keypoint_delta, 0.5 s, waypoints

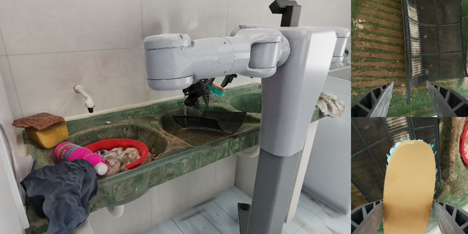R 189 285 1083, -45 89 -7, -85 -45 -28, 53. L 121 330 897, 35 88 30, 62 -46 63, 43. Camera 454, 0 38 93, 100 0 0

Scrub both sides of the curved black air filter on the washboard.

R548493527569494505627557539 L506504498497506492502499496
